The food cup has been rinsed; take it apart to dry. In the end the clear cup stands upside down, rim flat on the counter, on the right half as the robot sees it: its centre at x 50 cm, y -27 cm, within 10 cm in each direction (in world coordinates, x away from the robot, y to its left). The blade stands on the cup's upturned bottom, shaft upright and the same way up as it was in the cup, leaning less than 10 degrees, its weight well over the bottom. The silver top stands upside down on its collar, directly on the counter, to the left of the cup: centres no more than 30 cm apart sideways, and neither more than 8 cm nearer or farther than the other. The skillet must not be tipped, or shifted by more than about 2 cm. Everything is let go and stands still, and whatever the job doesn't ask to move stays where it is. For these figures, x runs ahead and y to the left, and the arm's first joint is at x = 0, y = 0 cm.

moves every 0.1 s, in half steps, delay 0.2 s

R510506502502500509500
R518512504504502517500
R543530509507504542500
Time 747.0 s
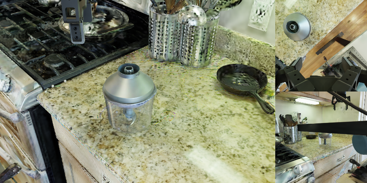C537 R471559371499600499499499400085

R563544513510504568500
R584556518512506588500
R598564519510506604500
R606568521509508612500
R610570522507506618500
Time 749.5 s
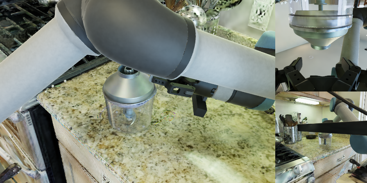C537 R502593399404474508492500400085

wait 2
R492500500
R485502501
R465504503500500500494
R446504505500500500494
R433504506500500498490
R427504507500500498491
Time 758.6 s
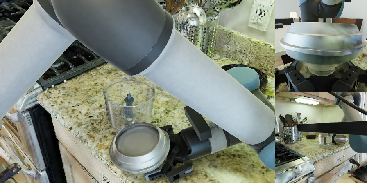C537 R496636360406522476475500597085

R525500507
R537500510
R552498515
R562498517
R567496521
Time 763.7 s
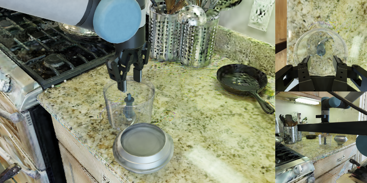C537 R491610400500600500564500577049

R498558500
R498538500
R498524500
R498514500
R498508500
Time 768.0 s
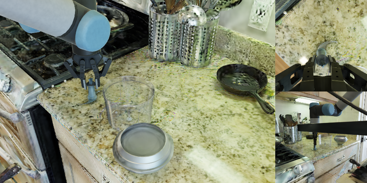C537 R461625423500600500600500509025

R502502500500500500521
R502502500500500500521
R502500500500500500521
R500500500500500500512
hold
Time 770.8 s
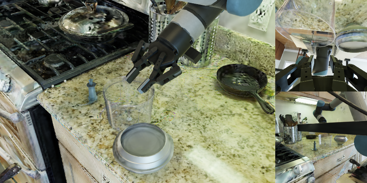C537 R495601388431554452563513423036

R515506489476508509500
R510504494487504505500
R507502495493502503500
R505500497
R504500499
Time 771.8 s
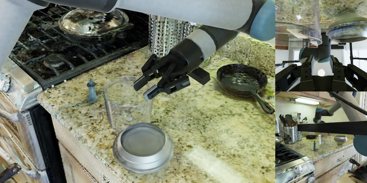C537 R498603386423536447556500417036

hold
R500506500
R500510500
R500526498500500500495
R500540498500500500495
R500550498500500500493
R500554498
R498546498
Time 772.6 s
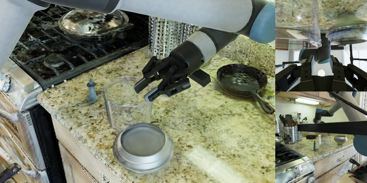C537 R498605386423536447556500417034

R498538498
R498526498
R498516500
R498510500
R498506500
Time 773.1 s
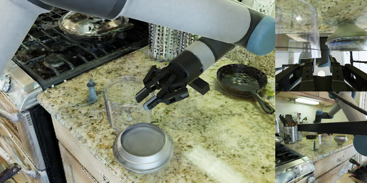C537 R499611385423536447556500417029

R498504500500500502491
R498504500500500502491
R496506499500500502471
R498506500500500500471
R498504500500500500480
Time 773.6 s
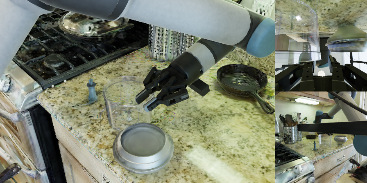C537 R499612385423536447556500417025

R498502500500500500481
R500500500500500500494
R500500500500500500495
R500492500500500500495
R500482500
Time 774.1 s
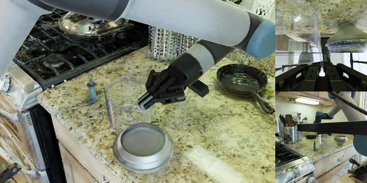C537 R498612385423536447556500417006

R500456500
R500430500502500500495
R506412491520490512495
R510402484537480526495
R516414473557470541495
R519428467571462552494
R523442462579458560494
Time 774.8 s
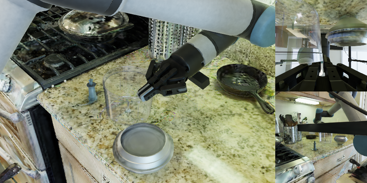C537 R499604384423534447559508420006

R525452458582456565494
R526462456584456567494
R529468453585456569494
R529476451585458569495
R531482449585458571495
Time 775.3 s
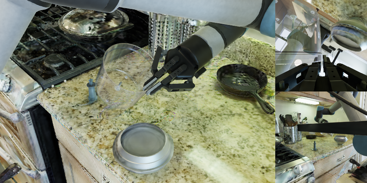C537 R502596379424532444563556446006

R532492446583458571495
R535500442583458573495
R535506440582458575495
R536512438582460575495
R536514438582460577495
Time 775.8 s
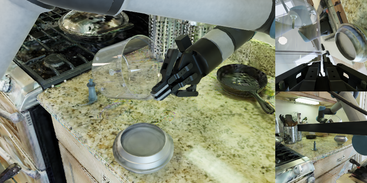C537 R506595371425529440542590491006

R536516436581460579495
R536518436579462578495
R536518436579462580495
R536520436579464580495
R536520436578464582495
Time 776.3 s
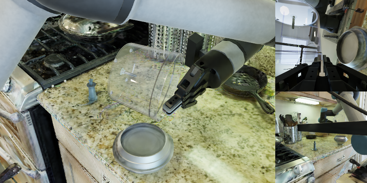C537 R512597362427525436501593536006

R536522436578466582495
R534526436578466584495
R533550442576468586495
R530572447576470586495
R523610458570474583495
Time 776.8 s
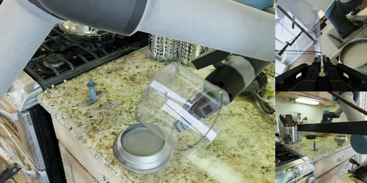C537 R517601352429521433456562565006

R517640469565478577495
R510644480552484562495
R507642487539488547495
R504618493524494530495
R501596496515496517495
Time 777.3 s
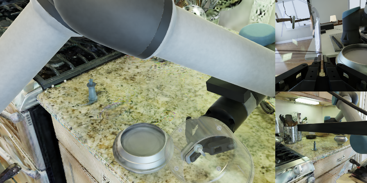C537 R521617346430517430431513572005

R500570498507498508495
R500550498
R500530498
R500518500
R500508500
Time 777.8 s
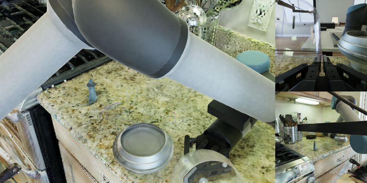C537 R521631346430516430429500571005

hold
hold
hold
hold
R500502500500500500514
R500504500502500500511
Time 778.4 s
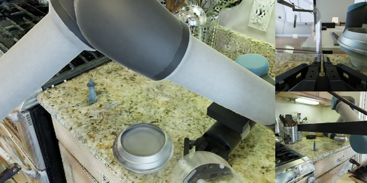C537 R521632346430516430429500570005

R500502500502500500511
R500502500502500500511
hold
hold
R500500500502500498500
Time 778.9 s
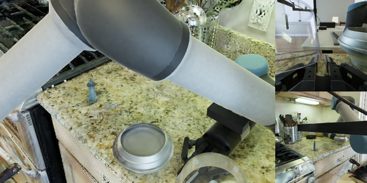C537 R521633346431516430429500570016

R502502500503500495500
R509506508508500490500
R515508516514500485500
R527506528516498485500
R535502538516498485500
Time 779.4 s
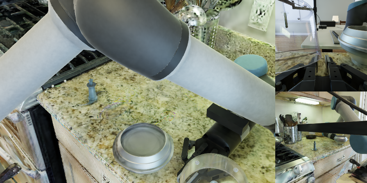C537 R521634346431518430429500570016

R542496550513496486500
R549492558513496486500
R552490564514496485500
R551490568516496485500
R543490568516496483500
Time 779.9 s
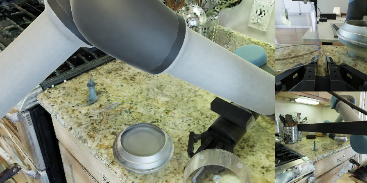C537 R526635351433528431428499570016

R532490568516496483500
R522492558513496486500
R515492546511498488500
R509492533508498491500
R508492522506498493500
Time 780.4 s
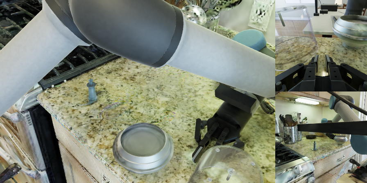C537 R532634360437538433427499568016

R505492513
R504490509
R503490507
R503490505
R501492504
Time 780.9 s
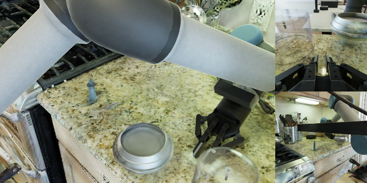C537 R532634363438542433427499568016

R502494502
R502496502
hold
hold
hold
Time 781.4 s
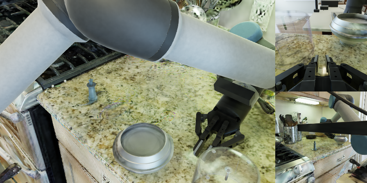C537 R533633364439543433426500568016

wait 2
R498488500503502497500
R498474500506502489500
R498432502518506475500
R498396502527508461500
R490362508536512446506
R484340515542516435506
R448350544546522430510
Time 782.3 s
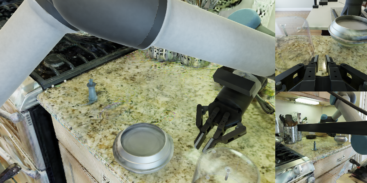C537 R533626364442552437428503569016

R415366570547526426510
R379406599543530432509
R352440619538532437508
R334466634537534442509
R325482640534536446508
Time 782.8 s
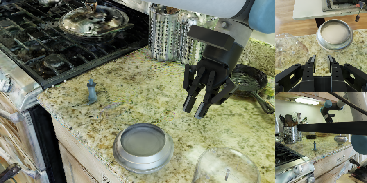C537 R524605372460582458439510578026

R320488643535536450509
R317492645535536452509
R317494645536536457509
R318498643536538459508
R325512636530536466507
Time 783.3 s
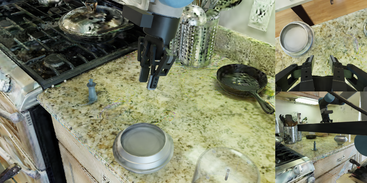C537 R499601394481596480458510590037

R331524629527532471506
R351536613519528479500
R366544600513524486500
R396542576508518491500
R420536557505514495500
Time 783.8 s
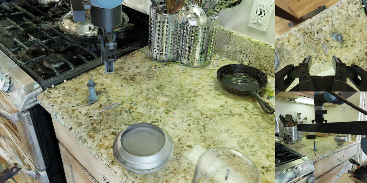C537 R474602414497600497476502597046

R449528536502508498500
R469520520
R484516509
R491512504
R494510501
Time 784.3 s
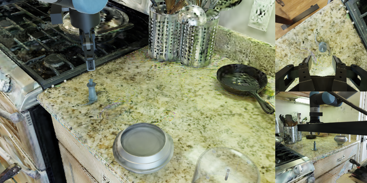C537 R463606423500600500482500598046

R496510499
R496508499
R498506498
hold
hold
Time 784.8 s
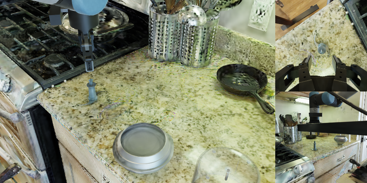C537 R462607423500600500482500598046

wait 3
R502512500
R502524502
R503560505
R505590507
R505598507
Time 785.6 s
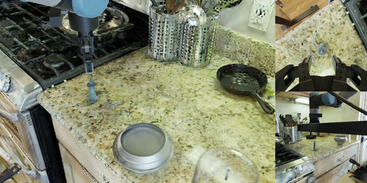C537 R462609423499600500482500598046

R503596505
R502576502
R500558502
R500536502
R500522500
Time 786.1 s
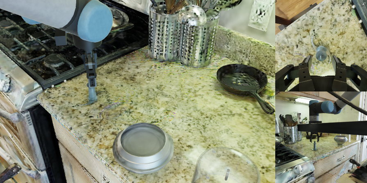C537 R462622424499600500482500598046

R500512500
R498506500
R498504500500500498495
R500504500500500498495
R500504500500500498465
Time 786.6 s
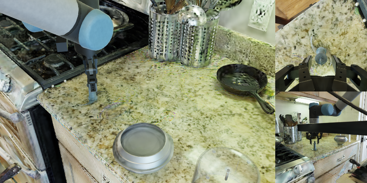C537 R462625424499600500482500598046

R500504500500500500465
R500502500500500500470
R500502502500500500470
R500500502500500500485
R500500500500500500485
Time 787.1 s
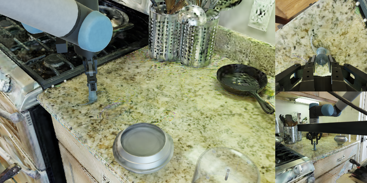C537 R462626424500600500482500598026

R498492500500500500485
R498482500
R503448495
R508416491
R526372473500496500490
R542340456500494500490
R566326430500490500490
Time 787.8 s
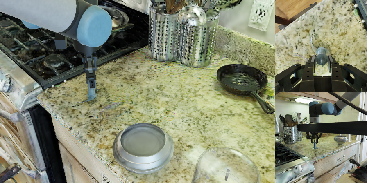C537 R462622423500600500482500598026

R583322409500488500490
R608356380500484498490
R627390357500482498490
R643430340502482498490
R651458330502480498490
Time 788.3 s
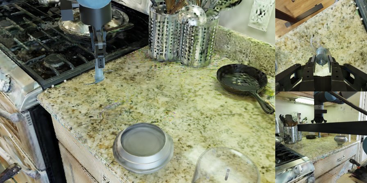C537 R472599413499600499477500597026

R657474323502480498490
R659484319500480498490
R658490317500480500490
R660492318500480500490
R660494316500480500490
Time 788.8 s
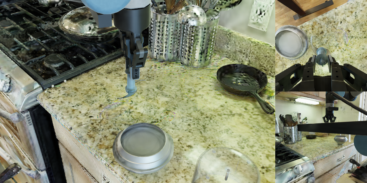C537 R495593388500600500467500594026

R660496316500480500490
R660496316500480500490
R660496316500480498490
R652498328500482498490
R641500340500484498490
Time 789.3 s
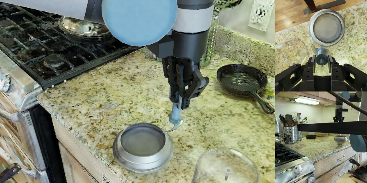C537 R519593361499600500457500590026

R603508383500488498490
R568514421500492500490
R539512453
R522508476
R511502486
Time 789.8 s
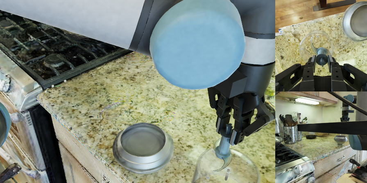C537 R537594341500600500450500587026

R508498493
R505496495
R505496495
R503496497
R503496497
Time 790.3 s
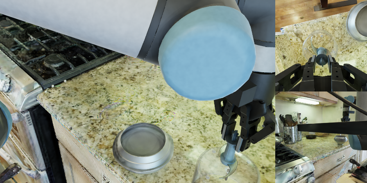C537 R539595339499600500450499586026

hold
hold
hold
hold
hold
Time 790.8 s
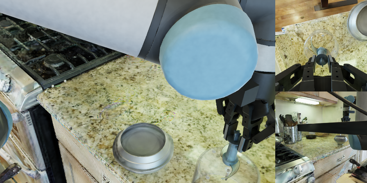C537 R539595338500600500450500586026

R498504502
R498506502
R498514502
R498520502
R500526502
R500528502
R500526502
R498522502
R498516502
R498512502
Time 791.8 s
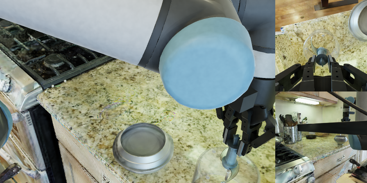C537 R539597338500600500450500586026

R498510502
R498508502
R498508502500500500525
R498508502500500500525
R498506502500500500525
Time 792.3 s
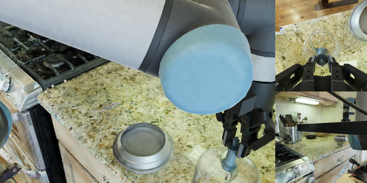C537 R539599338500600500450500586026

R498504502500500500525
R500502502500500500515
hold
hold
hold
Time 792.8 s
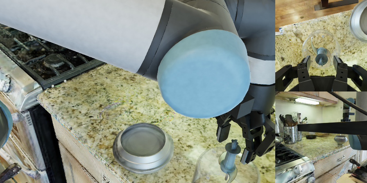C537 R539600338500600500450500586050

R500488500
R500476500
R500444502
R500412502
R494388509
R488374516
R486388517
R486406517
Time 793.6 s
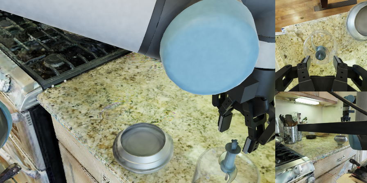C537 R539592339499600500450499586050

R489434512
R492456509
R497472505
R498482502
R500488500
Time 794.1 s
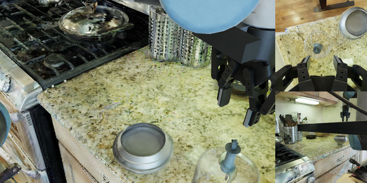C537 R537580341499600500450499586050

R500494500
hold
hold
R502504498
R502504498
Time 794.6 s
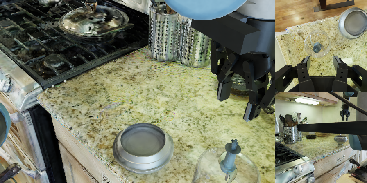C537 R536578341500600500450500586050

R500504498
R500504500
R500504500
R500506500
R500504500
R498504500
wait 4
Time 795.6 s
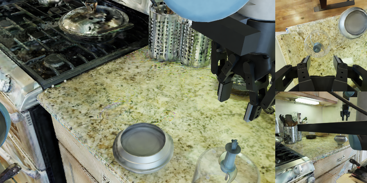C537 R537578341500600500450500586050

hold
hold
hold
hold
hold
